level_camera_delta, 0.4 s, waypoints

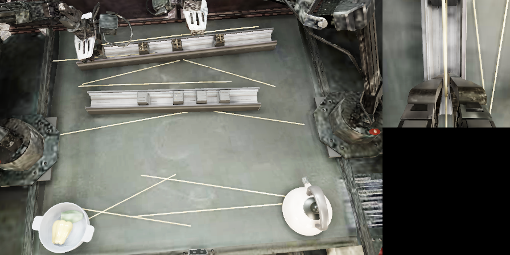R 1 731 588, -11 99 -2, 10 -1 -100, 1. L -280 797 549, 28 96 4, 11 1 -99, 2. Camera 831, 0 93 36, 100 0 0

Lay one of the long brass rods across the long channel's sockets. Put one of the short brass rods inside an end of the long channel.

R510519508500502501499 L500500500500500500498
